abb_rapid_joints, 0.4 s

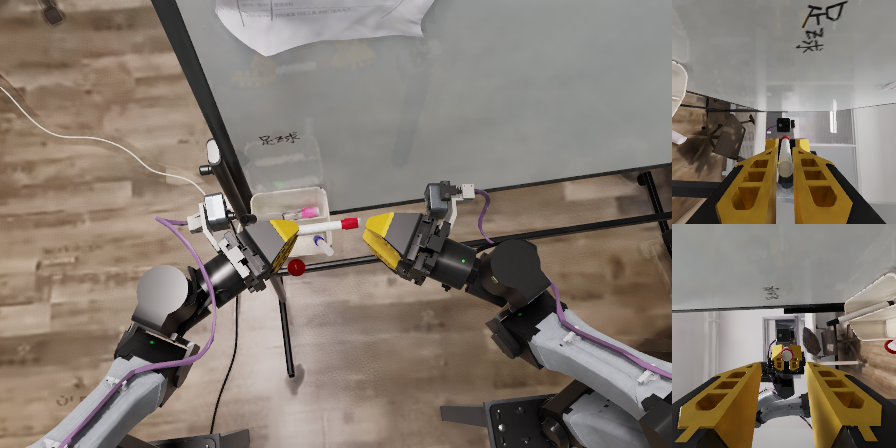R joints 31 76 22 55 -29 92, 274 -51 1156, 50 87 1, -2 2 -100, 40. L joints -28 75 24 49 31 -89, 286 60 1154, 52 -85 -3, 2 -3 100, 11. Camera 61 23 1914, 29 -3 -96, -11 -99 0
T_ROB_R: MoveAbsJ [31.3,76.3,22.2,54.9,-28.9,92.2], vmax, fine, tool0;
T_ROB_R: g_MoveTo 40.1;
T_ROB_L: MoveAbsJ [-28.0,75.4,24.3,48.9,30.7,-89.4], vmax, fine, tool0;
T_ROB_L: g_MoveTo 10.5;

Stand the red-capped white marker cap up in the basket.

T_ROB_R: MoveAbsJ [31.7,77.4,23.0,53.7,-28.9,91.1], vmax, fine, tool0;
T_ROB_R: g_MoveTo 40.3;
T_ROB_L: g_MoveTo 0.0;
